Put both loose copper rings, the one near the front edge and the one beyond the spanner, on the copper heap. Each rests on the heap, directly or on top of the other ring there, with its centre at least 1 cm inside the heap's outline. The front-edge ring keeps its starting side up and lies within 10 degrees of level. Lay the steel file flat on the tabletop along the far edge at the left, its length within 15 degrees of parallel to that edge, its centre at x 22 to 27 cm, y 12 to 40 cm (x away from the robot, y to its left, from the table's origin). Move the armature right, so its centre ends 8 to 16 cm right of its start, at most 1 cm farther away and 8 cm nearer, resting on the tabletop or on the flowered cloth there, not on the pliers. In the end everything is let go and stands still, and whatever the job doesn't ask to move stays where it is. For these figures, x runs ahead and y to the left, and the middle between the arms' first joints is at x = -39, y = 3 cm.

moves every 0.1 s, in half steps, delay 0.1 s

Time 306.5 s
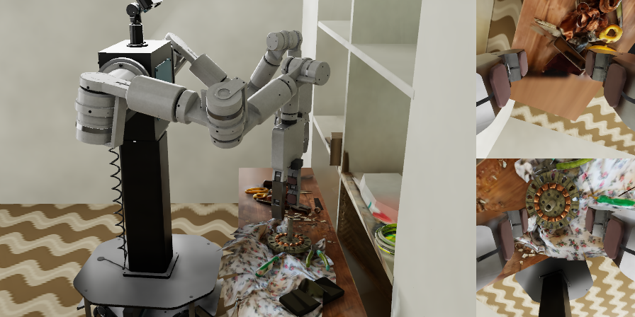C521 R532685632500600499449499414101e489604568 L551686765500600499408500460101e507639790

R430458425
R428462423
R426462421
R437468432
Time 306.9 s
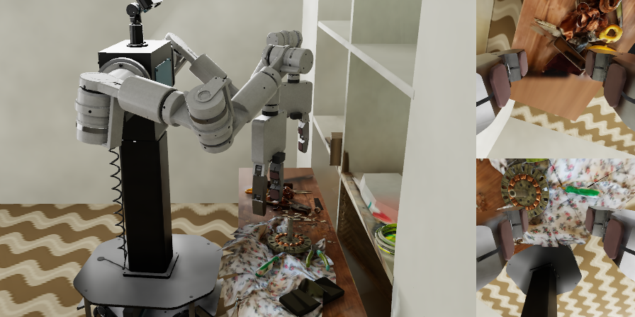C521 R516677617500600500449500414101e482601553 L551686765500600499408500460101e507639790

R446472441
R464480459
R479488474
R491494489
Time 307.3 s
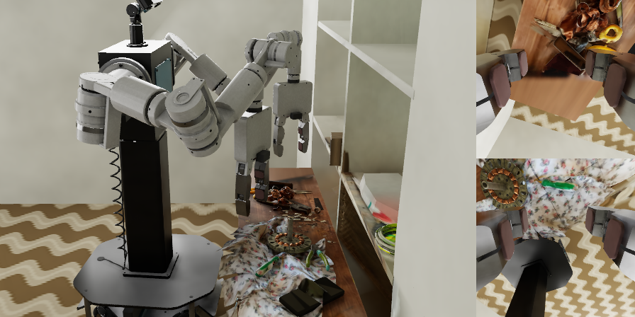C521 R508672608500600499449499414101e476600544 L551686765500600499408500460101e507639790

hold
hold
hold
hold
